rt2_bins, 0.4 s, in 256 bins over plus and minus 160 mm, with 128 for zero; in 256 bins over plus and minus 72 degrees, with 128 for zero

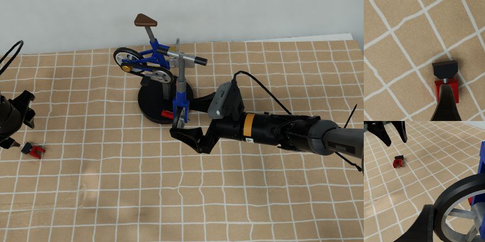R 372 -24 128, 42 86 -30, 86 -48 -19, 79. L 414 333 70, 14 3 -99, 80 -59 10, 44. Camera 12 26 776, 48 -6 -88, -13 -99 0

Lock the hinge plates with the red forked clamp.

0 128 128 128 128 128 128 156 130 131 127 127 129 132 141
